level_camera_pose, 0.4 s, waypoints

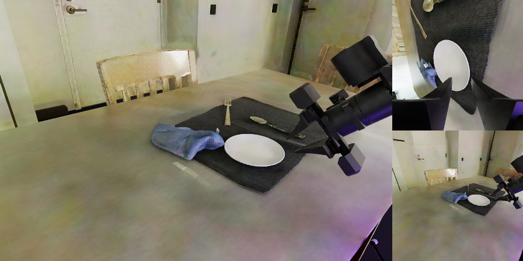R 220 271 461, -52 75 41, 58 67 -47, 29. Camera 331, 2 47 88, 100 -3 0
R555568365448575541558567453029

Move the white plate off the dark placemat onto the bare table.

R549577369448574542558567453030
